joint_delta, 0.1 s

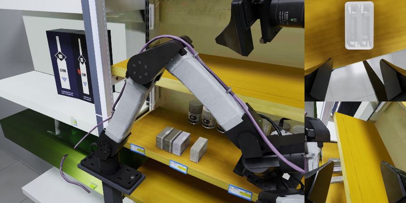R joints 39 38 77 -42 -33 -31, 101 -53 445, 32 95 -4, 83 -26 49, 83. L joints -81 116 75 -24 -43 -54, 159 -183 39, 72 -20 -66, -29 -96 -2, 86. Camera -388 -174 499, 76 49 -43, 54 -84 0

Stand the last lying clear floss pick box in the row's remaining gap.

R500500500500500500501 L525531518572518538501
